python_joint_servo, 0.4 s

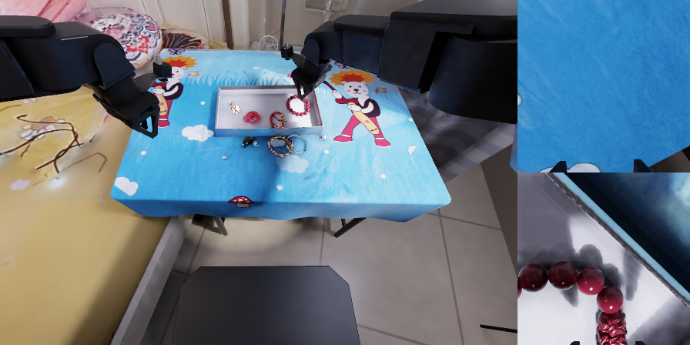R joints -76 10 102 -34 -83 18 61, 745 -118 35, 15 4 -99, 71 -70 8, 22. L joints 87 -54 -104 106 88 18 -73, 523 262 123, 1 0 -100, -57 -82 0, 29. Torso joints 160. Base. Camera 217 26 469, 50 -1 -87, -1 -100 0
right.servo_j([-1.334, 0.180, 1.777, -0.602, -1.447, 0.308, 1.063])
right.gripper.move(0.022)
left.servo_j([1.513, -0.939, -1.819, 1.841, 1.543, 0.306, -1.278])
left.gripper.move(0.029)
torso.move(0.160)
base.move(0.000, 0.000, 0.000)

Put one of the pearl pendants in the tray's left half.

right.servo_j([-1.343, 0.200, 1.777, -0.667, -1.457, 0.272, 1.117])
right.gripper.move(0.025)
left.gripper.move(0.030)
